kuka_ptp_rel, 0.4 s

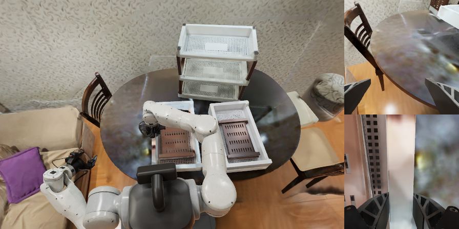R joints -3 -82 -11 -66 -6 -29 74, 465 34 156, -1 1 -100, 5 100 1, 22. L joints 103 -73 -140 -113 17 37 -83, 347 401 199, 74 -33 -59, -39 -92 3, 80. Camera -152 -41 1256, 56 -4 -82, -10 -99 -2

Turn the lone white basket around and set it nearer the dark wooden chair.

R: PTP_REL {A1 1.00, A2 0.94, A3 -3.70, A4 -3.22, A5 -8.73, A6 -17.45, A7 -8.95}
R: GRIP(0.0)
